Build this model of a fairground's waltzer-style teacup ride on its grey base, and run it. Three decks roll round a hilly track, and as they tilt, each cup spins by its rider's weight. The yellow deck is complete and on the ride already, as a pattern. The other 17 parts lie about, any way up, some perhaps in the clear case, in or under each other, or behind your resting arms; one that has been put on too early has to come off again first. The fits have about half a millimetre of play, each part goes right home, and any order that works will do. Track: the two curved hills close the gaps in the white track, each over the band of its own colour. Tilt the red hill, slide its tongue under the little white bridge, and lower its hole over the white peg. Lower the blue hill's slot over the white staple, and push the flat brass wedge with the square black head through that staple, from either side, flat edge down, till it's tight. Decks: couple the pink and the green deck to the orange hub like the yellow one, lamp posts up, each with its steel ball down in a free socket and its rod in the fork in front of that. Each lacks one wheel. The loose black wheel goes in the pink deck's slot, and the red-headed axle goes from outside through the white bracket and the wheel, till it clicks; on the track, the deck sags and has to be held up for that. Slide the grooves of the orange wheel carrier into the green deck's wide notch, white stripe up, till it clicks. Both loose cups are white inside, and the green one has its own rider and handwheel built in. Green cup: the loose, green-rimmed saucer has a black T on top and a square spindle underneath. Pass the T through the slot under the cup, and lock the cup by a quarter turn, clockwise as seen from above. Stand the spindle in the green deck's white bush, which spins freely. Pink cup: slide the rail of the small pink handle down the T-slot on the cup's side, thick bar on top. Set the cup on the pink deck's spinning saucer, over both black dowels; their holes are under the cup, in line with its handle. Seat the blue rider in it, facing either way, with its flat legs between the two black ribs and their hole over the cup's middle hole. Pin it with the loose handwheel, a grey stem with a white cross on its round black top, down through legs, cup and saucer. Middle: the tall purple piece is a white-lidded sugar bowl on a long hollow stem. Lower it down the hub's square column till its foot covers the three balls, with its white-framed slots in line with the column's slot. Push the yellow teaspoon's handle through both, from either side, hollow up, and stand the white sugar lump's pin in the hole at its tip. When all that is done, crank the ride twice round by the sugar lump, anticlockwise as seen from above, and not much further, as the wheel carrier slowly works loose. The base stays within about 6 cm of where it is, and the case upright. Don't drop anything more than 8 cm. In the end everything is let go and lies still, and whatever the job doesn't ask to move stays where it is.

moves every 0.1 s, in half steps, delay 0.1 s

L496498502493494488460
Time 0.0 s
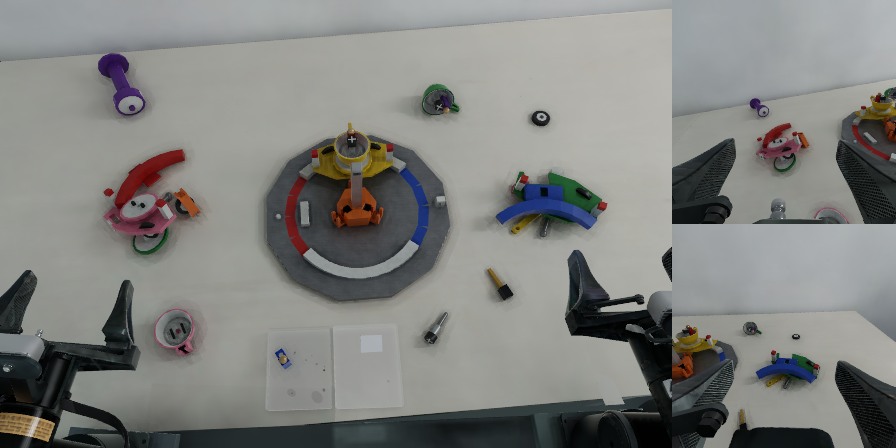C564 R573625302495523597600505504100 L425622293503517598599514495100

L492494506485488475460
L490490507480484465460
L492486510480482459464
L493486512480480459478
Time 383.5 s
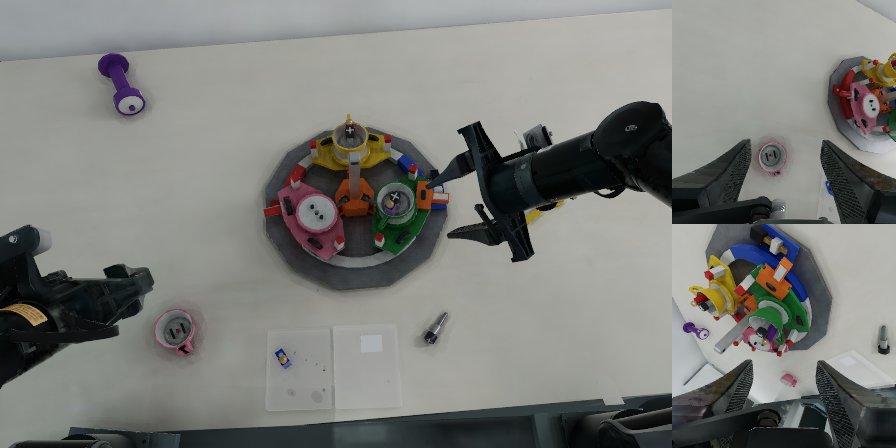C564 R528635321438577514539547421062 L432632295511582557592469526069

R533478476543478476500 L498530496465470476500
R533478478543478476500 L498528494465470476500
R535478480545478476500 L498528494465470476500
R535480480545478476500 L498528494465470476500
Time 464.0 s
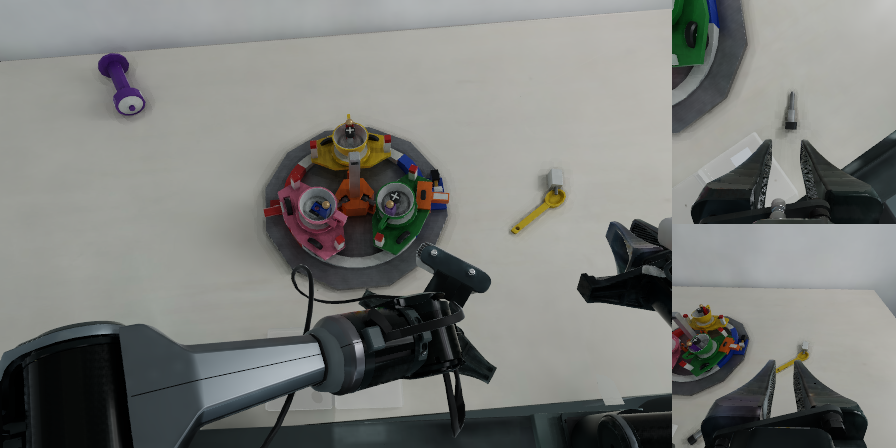C564 R570616306489548587599504510019 L524656286516596523584498446030

R514500491510508500500 L508510496
R514500491510506500500 L508508494
R510498495508504500500 L506504494
R508496498506502500500 L504500496
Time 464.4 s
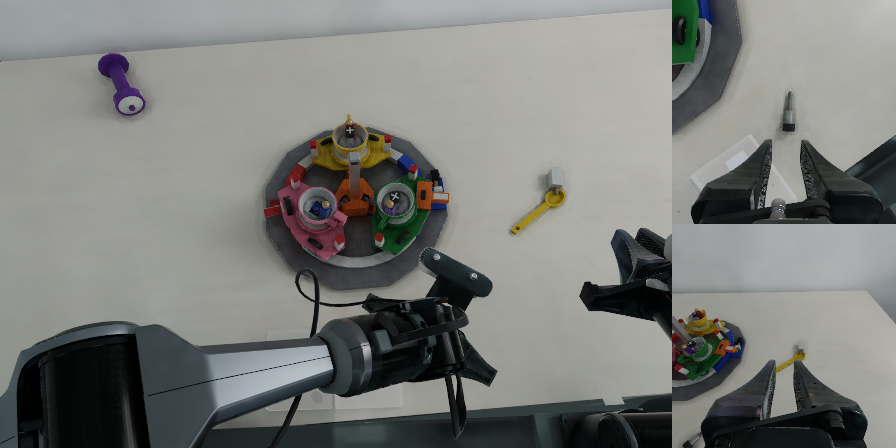C564 R572617304492545589600505506019 L524658285516596523584499446030

R506494500 L502498498
R504492500 L502496498
R504492500 L502496498
R502492500 L502496498
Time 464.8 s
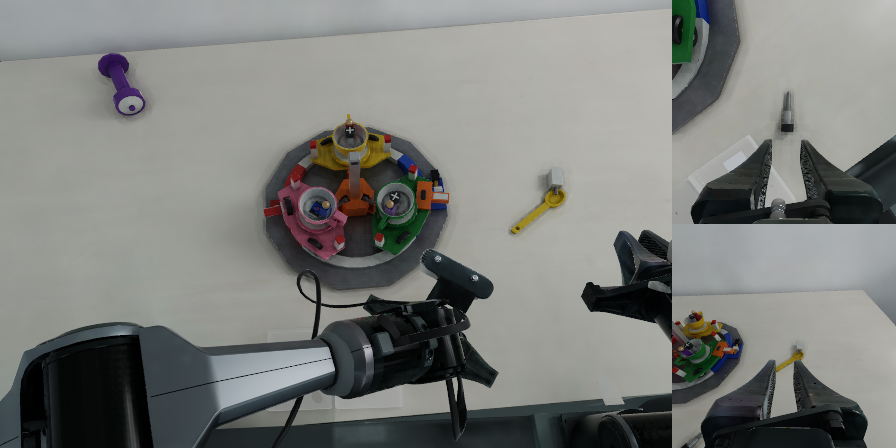C564 R573617304493544590600505505019 L525659285516596523584499446030

R502494500
R502496502
hold
hold
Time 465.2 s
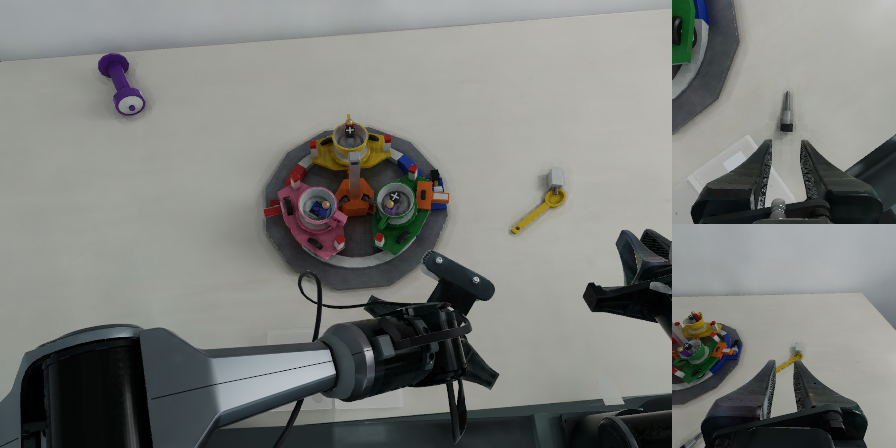C564 R573617304493543590600504505019 L525659285516596524584499445030

hold
hold
hold
hold
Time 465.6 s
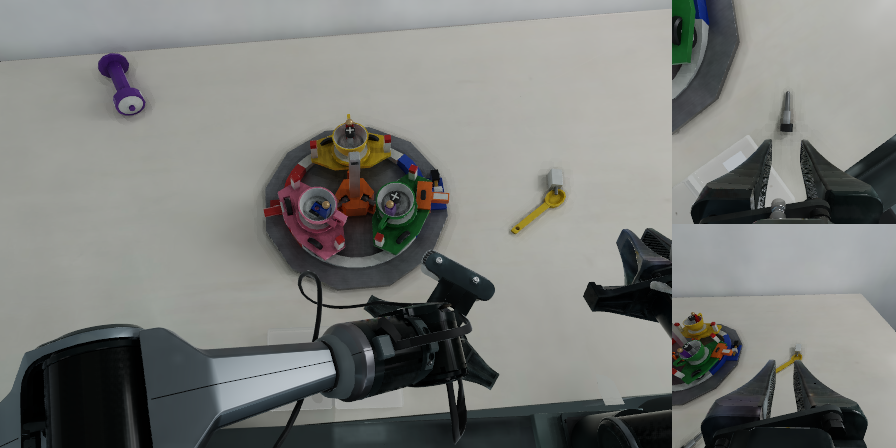C564 R573617304493543590600504505019 L525659285516596524584499445030

hold
L504516506500504502500
L507530510500508502500
L507534510500508502500
L505540510500506502500
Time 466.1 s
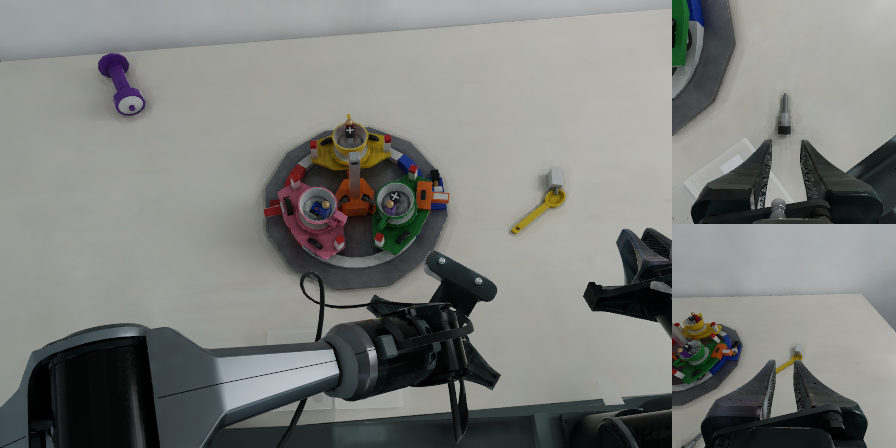C564 R573616304493543590600504505019 L526660285517596524583499444030

L503536510
L502530510
L497526512
L497526512
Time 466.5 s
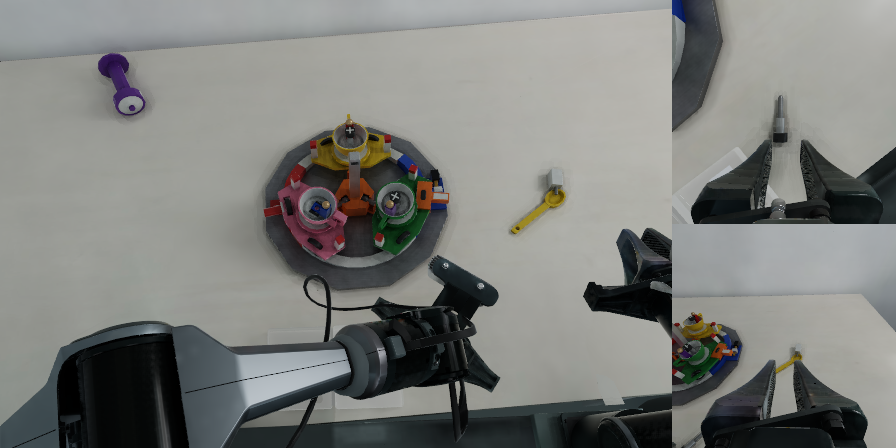C564 R573616304493543590600504505019 L527664285518596523582499442030

L497526512
L497526512
L497524512
L497522512
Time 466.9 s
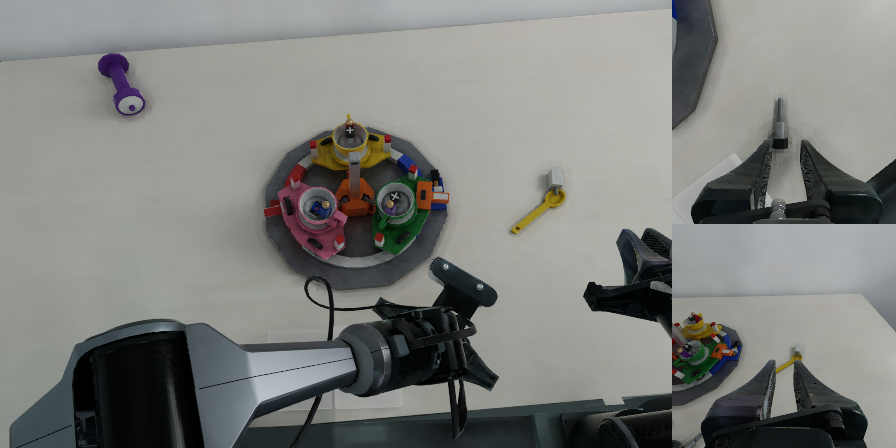C564 R573616304493543590600504505019 L528667286518596523582499442030

L498516510
L496512508
L496510508
L496510508
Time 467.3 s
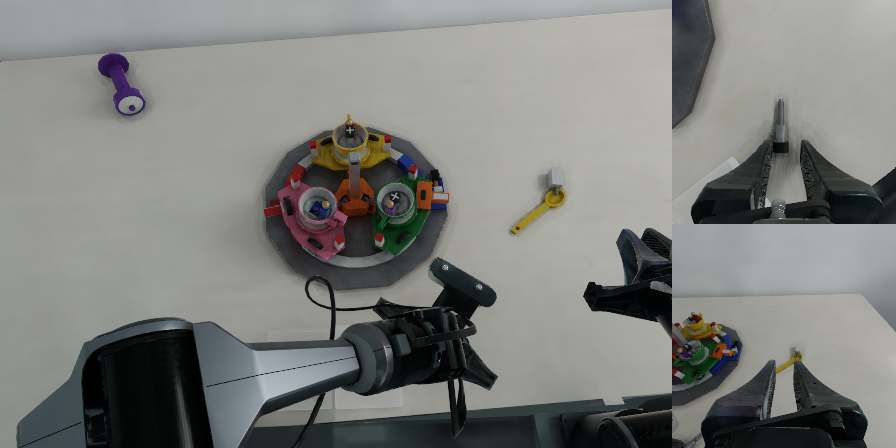C564 R573616304493543590600504505019 L528668287518596523581499442030

L496510508
L496510508
L496508506
L498504504
hold
L500500502500502500470
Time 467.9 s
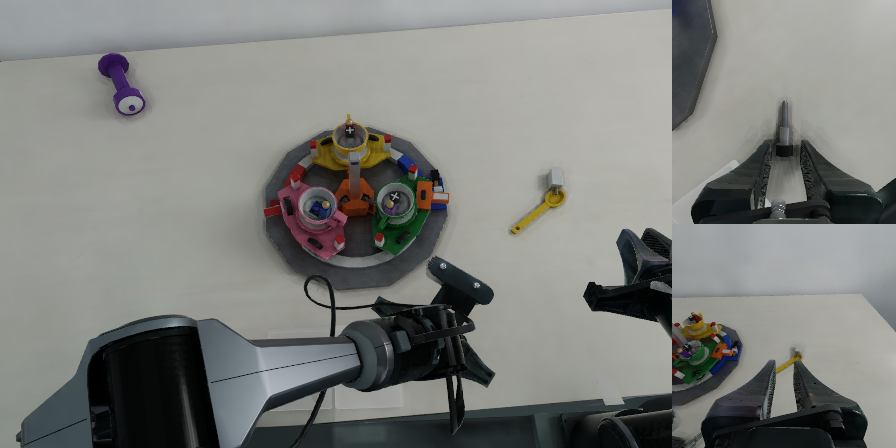C564 R573616304493543590600504505019 L527669287517596523582499443030

L500500500500502500470
L500500500500500500486
L500500498500500500486
L500500498500500500486
